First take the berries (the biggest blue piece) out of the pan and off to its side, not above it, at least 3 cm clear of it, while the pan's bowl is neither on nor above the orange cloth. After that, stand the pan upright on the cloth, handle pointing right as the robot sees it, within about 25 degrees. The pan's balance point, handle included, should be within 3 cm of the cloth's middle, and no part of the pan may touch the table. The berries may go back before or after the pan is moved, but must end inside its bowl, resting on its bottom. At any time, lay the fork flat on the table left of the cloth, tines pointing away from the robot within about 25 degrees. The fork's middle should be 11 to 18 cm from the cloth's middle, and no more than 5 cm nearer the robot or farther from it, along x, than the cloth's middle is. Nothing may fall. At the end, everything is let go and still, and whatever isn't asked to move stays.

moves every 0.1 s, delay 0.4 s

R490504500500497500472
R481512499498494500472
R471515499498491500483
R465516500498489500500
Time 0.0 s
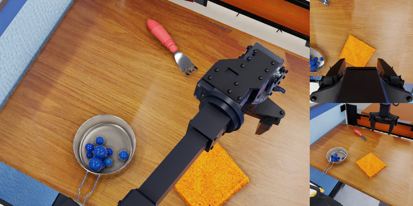C565 R527653314502600503407501537056

R468515500498490500500
R468515500499490500500
R467516500499490500500
R466516499498490500500
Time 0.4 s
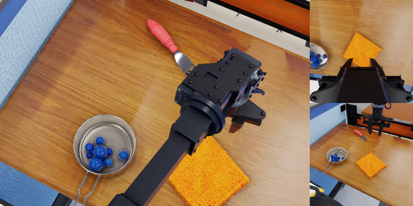C565 R517657314502600502404501529029

R465516499498489499500
R464517499499488499500
R465516499499489500500
R465516499498489500500
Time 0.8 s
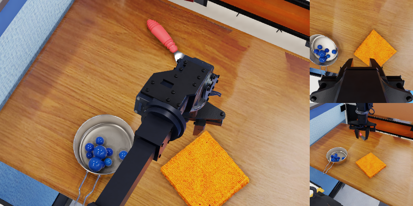C565 R505662314501600502401501517028

R464517499498489500500
R465517499498489500500
R469520498498490499500
R475522498498491499500
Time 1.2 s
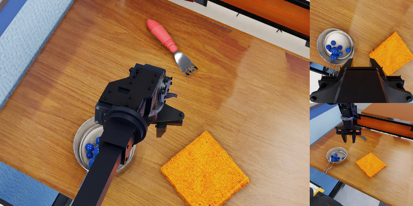C565 R492667315500600502400500504028

R479521497498492500500
R484520496497494500500
R490516496497496499500
R494516496497497499500
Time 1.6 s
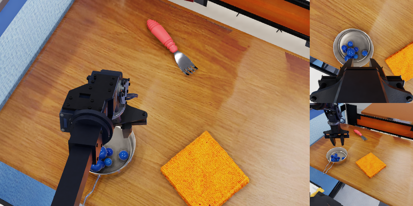C565 R480672316500600504400500493028

R497516496497498499500
R499516496497499499500
R499515496497499499500
R499514496497498499500
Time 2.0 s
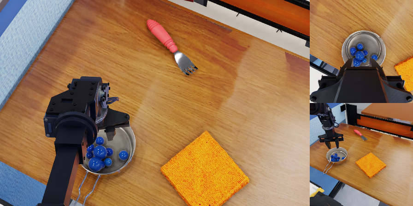C565 R475676316500600505401500488028

R499514496497498499500
R499514496
R499511496
R500509495
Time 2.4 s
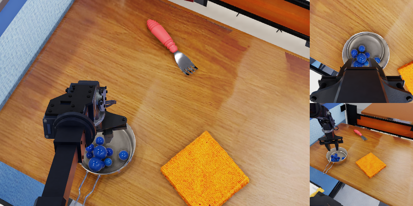C565 R474679316500600504401500488028

R501507496
R501506497
R501506496
R501507496
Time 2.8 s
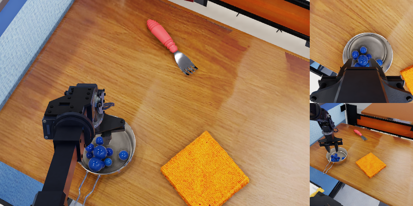C565 R474681316500600504401500487028

R501505497
R501503499
hold
hold
hold
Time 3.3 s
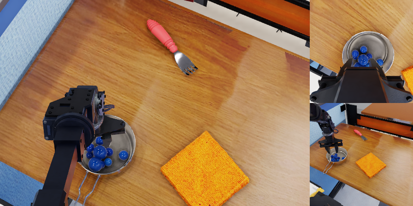C565 R474682315500600502401500487028

hold
R502511500
R503521501
R503517499
R501508501
R500504504
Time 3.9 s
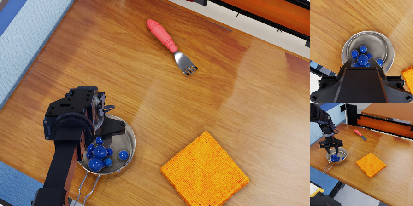C565 R474684316500600503401501487028

R502502504
R503500502
R506500502
R509501503
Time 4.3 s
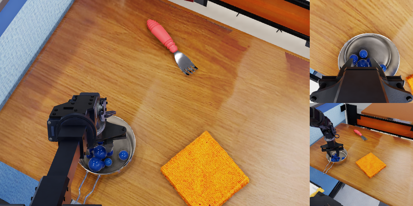C565 R474689315500600500401500487028

R510501503
R512502502
R509502501
R506501500
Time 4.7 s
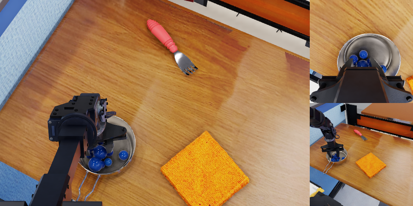C565 R474689315500600500401500485028

R502503499
R500505498
R499506498
R498507498
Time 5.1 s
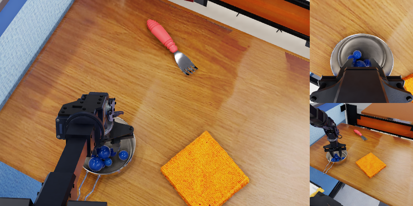C565 R477689316500600500401501486028

R498506497
R499505498
R501504499
R501504499498500500472
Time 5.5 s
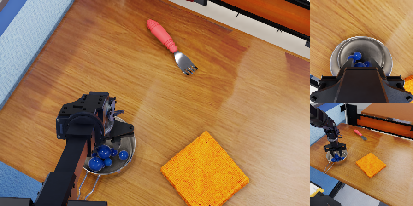C565 R477690317501600504401501486028

R501504499499500500472
R501504498498500500479
R501504498498500501479
R501504498498500501479
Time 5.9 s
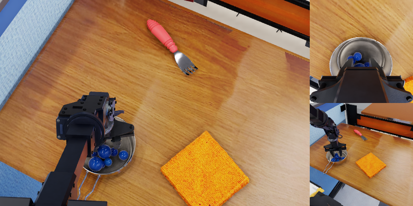C565 R477690317501600504401501486022

R501504498
R500504499
R500503499
R500502499
R500502499
R500503499
R500503499
R500502499
R500502499
R500502499
R500502499
R500502499
R500502499
R500489499
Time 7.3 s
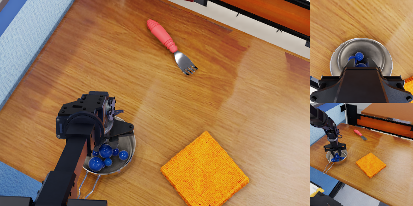C565 R477690317501600504401501485022

R501476499
R510463499
R519453499503500500490
R530465499506502499490
R536482497506502499490
R539493492504503500490
R527493495503503500490
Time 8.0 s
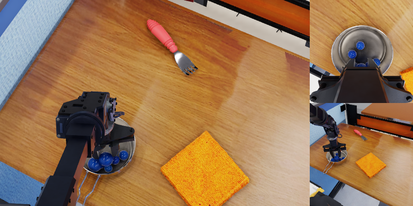C565 R479683313500600494401499483022

R526494496503503499490
R527496496504501500490
R529498494503502500490
R525498495503503499490
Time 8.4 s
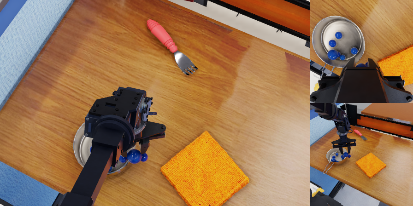C565 R492680311500600497401500485022

R517497498503502499490
R510501499
R507504500
R505504500
